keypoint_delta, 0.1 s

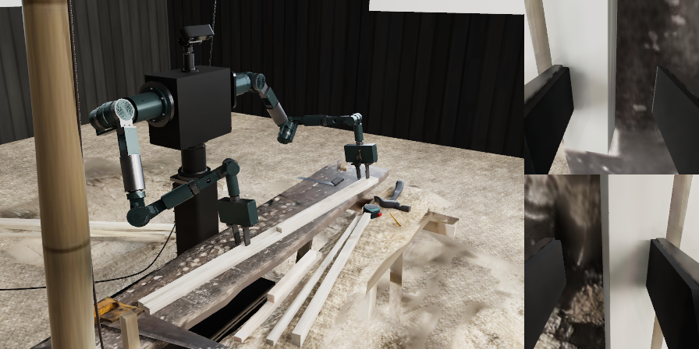R -70 848 1630, 16 98 -12, 75 -19 -63, 39. L 489 848 2307, 15 98 -12, -76 19 62, 39. Camera 870, 0 34 94, 100 0 0

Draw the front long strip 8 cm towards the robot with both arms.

R499500503496500499490504504 L498501503492500505499500499
